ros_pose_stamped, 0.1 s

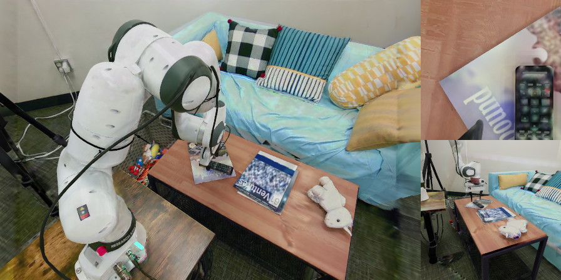R 472 -39 527, -1 0 -100, 98 19 -1, 80. Camera -65 -383 1369, 57 37 -73, 56 -83 1
pose: {position: {x: 0.4716, y: -0.0392, z: 0.5267}, orientation: {x: -0.635, y: -0.772, z: 0.003, w: 0.005}}
gripper: {position: 0.0798}

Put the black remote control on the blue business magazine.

pose: {position: {x: 0.4777, y: -0.0469, z: 0.5291}, orientation: {x: -0.633, y: -0.774, z: -0.002, w: -0.002}}
gripper: {position: 0.0795}
